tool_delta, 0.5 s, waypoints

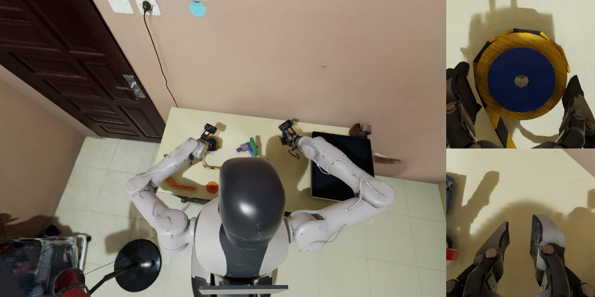R 333 1102 474, -40 73 55, 82 2 57, 24. L -84 1177 458, 25 87 42, 87 -2 -49, 97. Camera 1227, -1 94 34, 100 1 0

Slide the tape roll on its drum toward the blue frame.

R500500500500500500501 L496502508500500500459
